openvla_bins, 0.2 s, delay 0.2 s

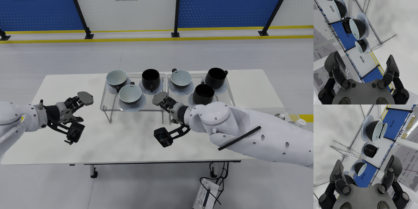R 24 16 616, -57 -12 81, -52 -72 -47, 118. L -263 16 620, 61 -13 78, -49 72 50, 118. Camera 780, -2 -57 -82

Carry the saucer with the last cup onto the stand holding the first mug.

129 128 128 128 128 128 255 128 128 128 128 128 128 255
